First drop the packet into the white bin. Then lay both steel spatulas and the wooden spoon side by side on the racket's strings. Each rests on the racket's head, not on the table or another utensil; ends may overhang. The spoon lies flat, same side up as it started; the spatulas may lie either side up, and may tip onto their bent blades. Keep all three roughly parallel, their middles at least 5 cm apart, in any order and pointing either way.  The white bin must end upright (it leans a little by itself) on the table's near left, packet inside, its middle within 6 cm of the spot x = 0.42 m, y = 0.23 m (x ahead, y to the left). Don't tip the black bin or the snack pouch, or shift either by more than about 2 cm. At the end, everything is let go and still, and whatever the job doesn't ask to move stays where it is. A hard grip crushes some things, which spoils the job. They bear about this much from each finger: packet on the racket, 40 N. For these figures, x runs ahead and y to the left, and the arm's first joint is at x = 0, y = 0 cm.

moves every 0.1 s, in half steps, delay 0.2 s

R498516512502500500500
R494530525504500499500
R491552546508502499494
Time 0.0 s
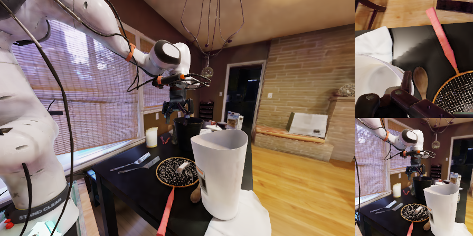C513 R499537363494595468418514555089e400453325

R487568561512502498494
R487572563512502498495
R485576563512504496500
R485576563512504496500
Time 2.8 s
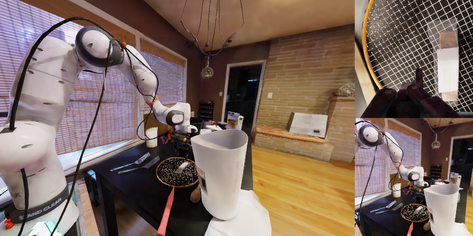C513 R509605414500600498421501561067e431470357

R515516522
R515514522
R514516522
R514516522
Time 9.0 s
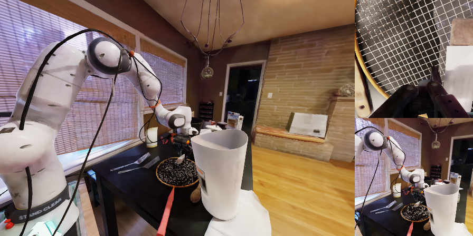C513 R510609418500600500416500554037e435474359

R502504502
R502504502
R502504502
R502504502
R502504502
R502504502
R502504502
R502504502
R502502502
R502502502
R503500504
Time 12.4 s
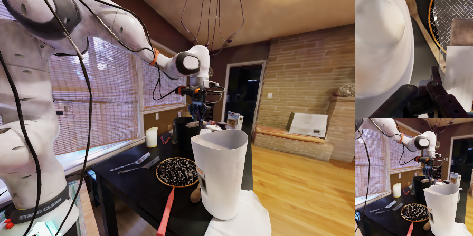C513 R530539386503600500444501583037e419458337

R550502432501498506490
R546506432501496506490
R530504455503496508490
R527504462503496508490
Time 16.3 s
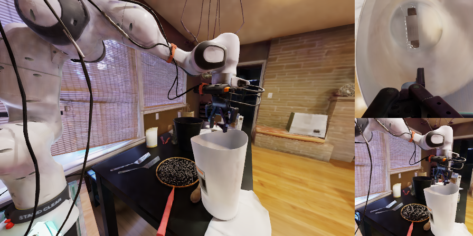C513 R541540369498600501443498582065e427461337

R398496550497506494500
R424498532497506494500
R426506532497506492500
R424510534497506492500
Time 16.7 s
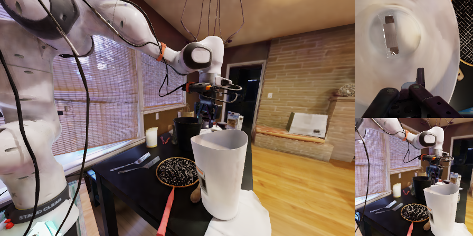C513 R528539379497600501445497583065e419458336

R418516543497506492500
R432514533497504492500
R430520533497504492500
R428526533497506492500
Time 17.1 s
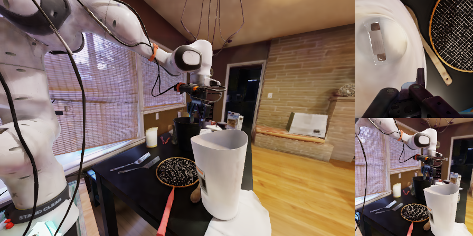C513 R520540385497600501446497584065e414456334

R421532538497506492500
R437526528497504492500
R437532528499504492500
R437540528499506492500
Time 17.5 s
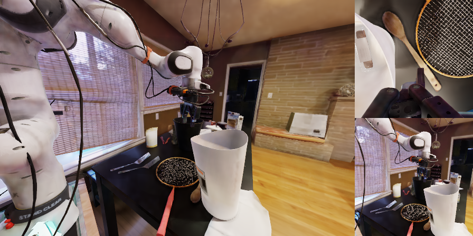C513 R512543392496600501448497585065e411455333

R430550533499506492500
R443540525499504492500
R441546525499504492500
R443552525498506490500
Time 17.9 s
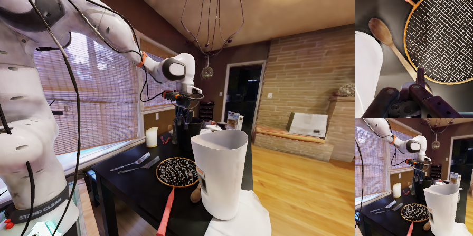C513 R504549397496600501449498586065e408455333

R437562528498506490500
R448548518499504492500
R448552518499504492506
R448556520499504492506
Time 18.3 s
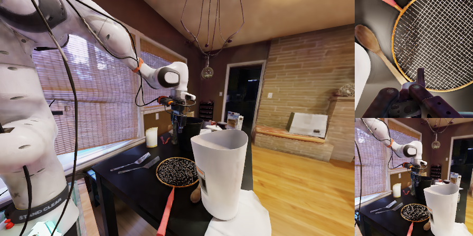C513 R497558403496600500451498587065e407455334

R443566525499506492500
R454552519499504492500
R453556523499504492500
R453562525499504492500
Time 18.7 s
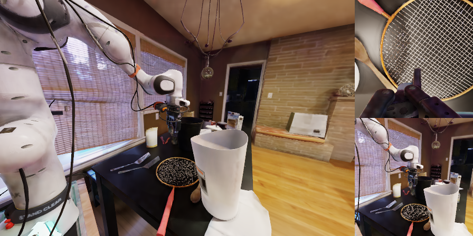C513 R490565407497600500452498588070e407455335

R448572532499504492500
R459560522499504494500
R457564525499504494500
R458566527499504494500
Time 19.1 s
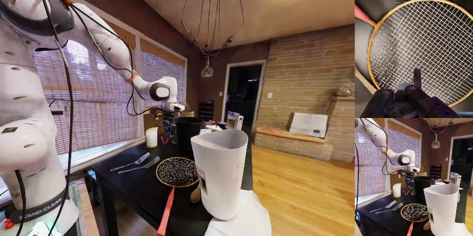C513 R484574411497600500454498589070e407455337

R450574532499504494500
R460558526499502494500
R456560527499504494505
R456564529499504494505
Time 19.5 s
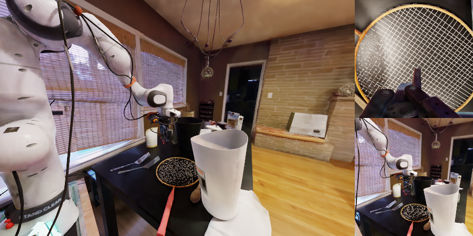C513 R479581415497600500455499589070e409456340

R448572532499504494500
R459558524499502494500
R457562525499502494500
R458566527499502494500
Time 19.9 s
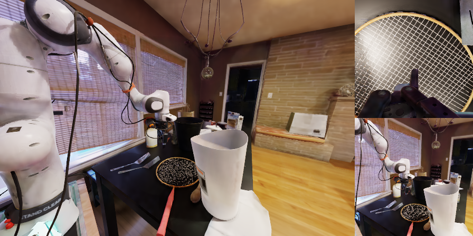C513 R472591421497600500456499590075e411458345

R452572530501504494500
R459558522501502494500
R461556520501502494500
R466550517
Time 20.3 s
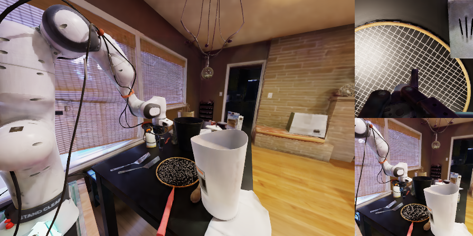C513 R467598425497600500458499591075e414460350

R468546517
R470544515
R472538512
R477530510
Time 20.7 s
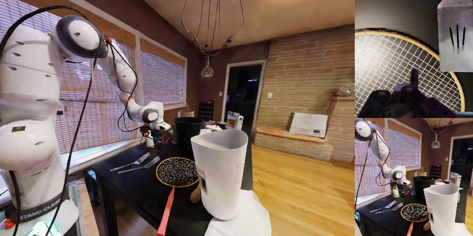C513 R464605427498600500458499591075e416462354

R479524507
R481520507
R481518507
R481518509
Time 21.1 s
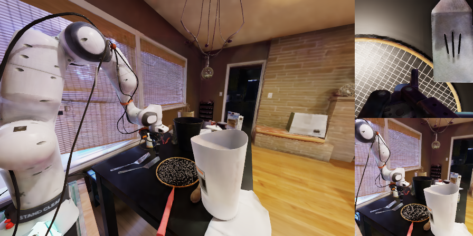C513 R462609429498600500458499591075e417464357

R481520509
R483516507
R487512506
R488506504
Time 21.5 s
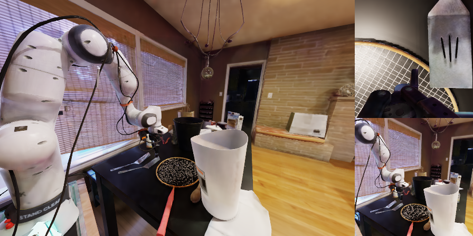C513 R460611430498600500458500591075e417464358

R490504503
R490502503
R490502503
R490502502
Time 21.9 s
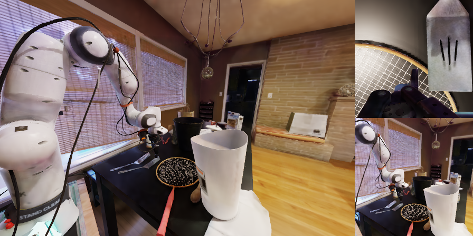C513 R460612430499600500458500591075e417465359

R491502497
R495502495
R497500494
R499498496
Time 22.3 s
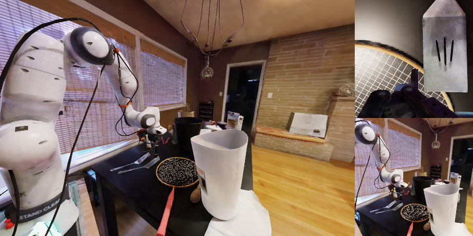C513 R459612430500600500458500591075e417465359

R502496498
R502496498
R502496498
R502496498
R502496498
R502496498
R502496498
R502496498
R502496498
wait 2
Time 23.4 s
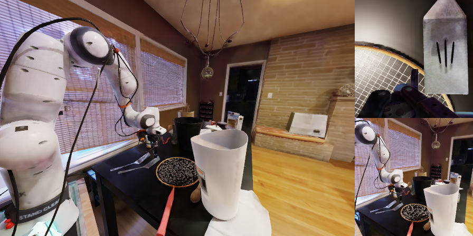C513 R459612430500600501458500591075e417465359

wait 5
R509510503498498500500
R517522505
R524540509498494500500
R528558512498494500500
R525572516
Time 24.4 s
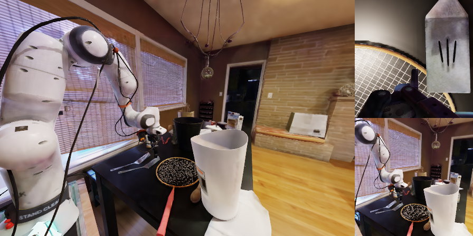C513 R460613429500600500458500591075e418465359

R521582521
R515574522
R514564522
R514546522
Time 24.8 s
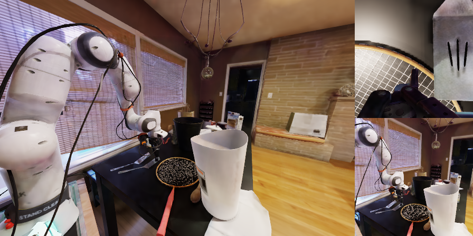C513 R461620429500600499457501590075e421468362

R514532522
R513522520502498500460
R513518518502498500460
R511518519502498500460
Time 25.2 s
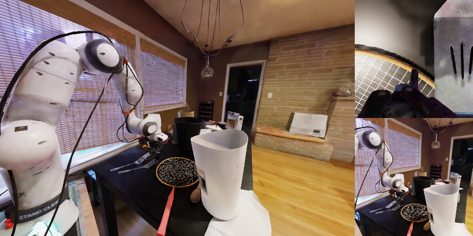C513 R462623429500600499457501590068e423471365

R511518517502498500460
R508518515500498500460
R508516511500498500460
R505514507500498500460
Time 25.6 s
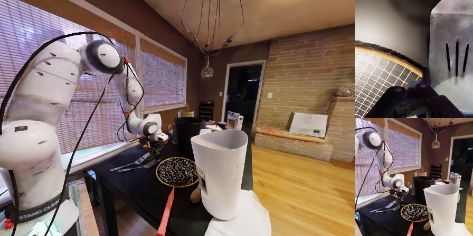C513 R462624430500600500456500590055e423471366

R501510504
R498506500
hold
R495498497
